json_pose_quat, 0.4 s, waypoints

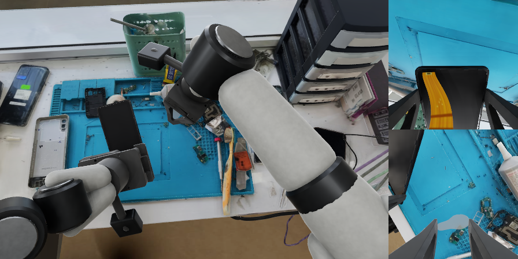R 532 -55 110, -7 40 -91, 83 -48 -27, 34. L 454 47 69, 51 -8 -86, -14 97 -18, 69. Camera 309 -65 568, 38 -4 -92, -6 -100 2
{"right": {"position": [0.532, -0.055, 0.110], "rotation": [0.196, -0.859, -0.469, -0.068], "gripper": 0.034}, "left": {"position": [0.454, 0.047, 0.069], "rotation": [0.257, -0.091, 0.960, -0.069], "gripper": 0.069}}

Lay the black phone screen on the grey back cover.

{"right": {"position": [0.538, -0.011, 0.131], "rotation": [0.234, -0.875, -0.414, -0.090], "gripper": 0.024}, "left": {"position": [0.453, 0.052, 0.076], "rotation": [0.294, 0.028, 0.952, -0.074], "gripper": 0.058}}
